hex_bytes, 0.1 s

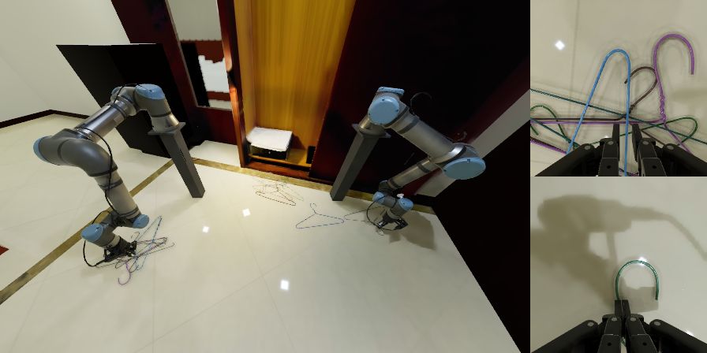R 879 1061 570, 0 100 0, -93 0 -37, 3. L -845 998 354, 0 100 1, -81 1 -59, 17. Camera 1075, 0 68 73, 100 0 0

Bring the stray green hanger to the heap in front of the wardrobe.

800800800800800800FFF800800800800800800CCE
